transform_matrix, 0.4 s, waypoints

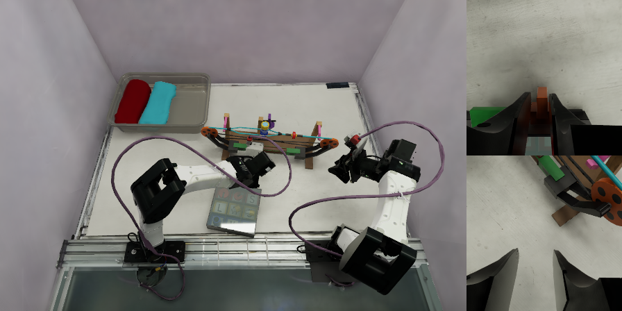R 236 -296 175, 61 61 -50, 71 -71 -1, 34. L 251 -19 46, 57 -12 -81, -20 -98 1, 18. Camera -172 23 944, 51 2 -86, 0 -100 -2
right matrix: 0.358 0.705 0.612 0.236 0.350 -0.709 0.613 -0.296 0.866 -0.005 -0.501 0.175; gripper: 0.034
left matrix: 0.798 -0.198 0.569 0.251 -0.158 -0.980 -0.120 -0.019 0.581 0.006 -0.814 0.046; gripper: 0.018

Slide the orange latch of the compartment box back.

right matrix: 0.358 0.705 0.612 0.236 0.351 -0.709 0.612 -0.297 0.865 -0.004 -0.501 0.175
left matrix: 0.805 -0.199 0.559 0.241 -0.165 -0.980 -0.110 -0.019 0.570 -0.003 -0.822 0.062; gripper: 0.023
